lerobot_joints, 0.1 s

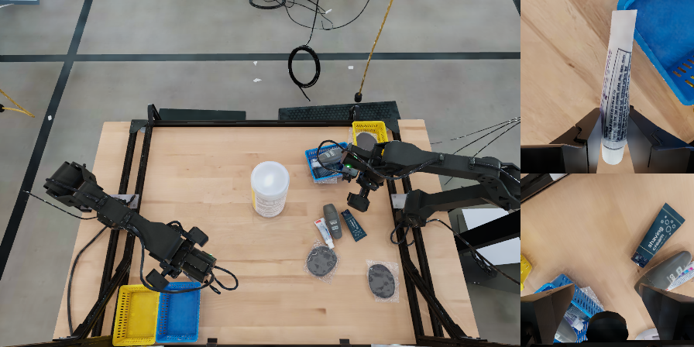R joints -21 66 46 -63 0 5, 69 -284 98, 4 10 -99, -90 44 0, 79. L joints -29 93 67 -67 5 10, -150 240 97, -5 10 -99, -78 62 10, 15. Camera -280 15 1011, 41 0 -91, -1 -100 0
{"right_j1.pos": -21.2, "right_j2.pos": 66.3, "right_j3.pos": 46.3, "right_j4.pos": -63.5, "right_j5.pos": -0.2, "right_j6.pos": 4.5, "right_grip.pos": 99, "left_j1.pos": -29.4, "left_j2.pos": 92.9, "left_j3.pos": 67.2, "left_j4.pos": -67.3, "left_j5.pos": 5.2, "left_j6.pos": 9.5, "left_grip.pos": 19}

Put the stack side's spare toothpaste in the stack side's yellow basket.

{"right_j1.pos": -3.5, "right_j2.pos": 64.4, "right_j3.pos": 44.1, "right_j4.pos": -59.0, "right_j5.pos": 0.4, "right_j6.pos": 2.1, "right_grip.pos": 100, "left_j1.pos": -39.3, "left_j2.pos": 92.6, "left_j3.pos": 67.1, "left_j4.pos": -69.7, "left_j5.pos": 9.2, "left_j6.pos": 2.3, "left_grip.pos": 0}
